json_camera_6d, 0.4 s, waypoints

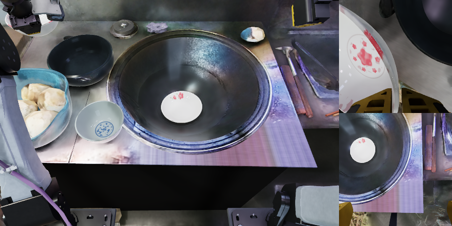R 271 -155 368, 0 10 100, 100 0 0, 93. L -403 -254 656, -19 22 96, 35 93 -14, 5. Camera 544, -1 -57 -82
{"right": {"position": [0.271, -0.155, 0.368], "rotation": [-0.004, -0.995, 0.095, 1.000, -0.004, -0.001], "gripper": 0.093}, "left": {"position": [-0.403, -0.254, 0.656], "rotation": [0.919, -0.304, 0.251, 0.346, 0.927, -0.143], "gripper": 0.005}}

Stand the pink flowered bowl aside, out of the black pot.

{"right": {"position": [0.271, -0.155, 0.368], "rotation": [-0.004, -0.995, 0.095, 1.000, -0.004, 0.000], "gripper": 0.093}, "left": {"position": [-0.443, -0.267, 0.690], "rotation": [0.989, -0.123, 0.087, 0.129, 0.989, -0.069], "gripper": 0.000}}
